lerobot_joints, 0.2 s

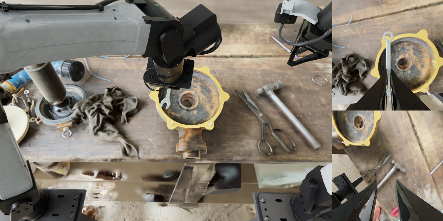R joints -4 93 92 -84 -14 -67, 305 -292 202, 10 23 -97, 90 -44 -2, 39. L joints -56 108 89 -55 -21 -44, 284 -1 132, 45 -2 -89, -15 -99 -5, 9. Camera -93 -2 555, 56 2 -83, 2 -100 -1
{"right_j1.pos": -3.8, "right_j2.pos": 93.5, "right_j3.pos": 92.2, "right_j4.pos": -83.8, "right_j5.pos": -13.7, "right_j6.pos": -67.1, "right_grip.pos": 40, "left_j1.pos": -55.6, "left_j2.pos": 107.5, "left_j3.pos": 88.9, "left_j4.pos": -54.7, "left_j5.pos": -21.3, "left_j6.pos": -43.5, "left_grip.pos": 10}

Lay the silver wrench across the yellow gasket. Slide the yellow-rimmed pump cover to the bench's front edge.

{"right_j1.pos": -3.8, "right_j2.pos": 93.5, "right_j3.pos": 92.2, "right_j4.pos": -83.8, "right_j5.pos": -13.7, "right_j6.pos": -67.1, "right_grip.pos": 40, "left_j1.pos": -55.4, "left_j2.pos": 107.8, "left_j3.pos": 83.0, "left_j4.pos": -49.5, "left_j5.pos": -21.1, "left_j6.pos": -42.3, "left_grip.pos": 0}
